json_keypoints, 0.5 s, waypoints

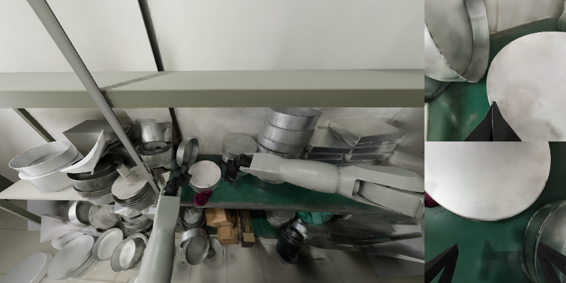R 641 -19 112, 34 38 -86, 91 -36 20, 89. L 658 232 99, 85 -16 -50, -29 -94 -19, 0. Base. Camera 153 62 730, 80 0 -60, -1 -100 -1
{"right": {"points": [599.5, -64.6, 215.1, 590.9, 1.3, 101.2, 690.2, -38.4, 123.1]}, "left": {"points": [556.6, 251.2, 159.8, 655.6, 222.5, 97.5, 661.4, 241.3, 101.3]}, "base": [0.0, 0.0, 0.000]}

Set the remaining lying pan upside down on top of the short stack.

{"right": {"points": [607.1, -52.8, 206.0, 594.6, 10.2, 90.9, 695.7, -25.1, 112.4]}, "left": {"points": [543.5, 261.8, 143.1, 644.2, 234.7, 82.9, 649.5, 253.8, 86.6]}}
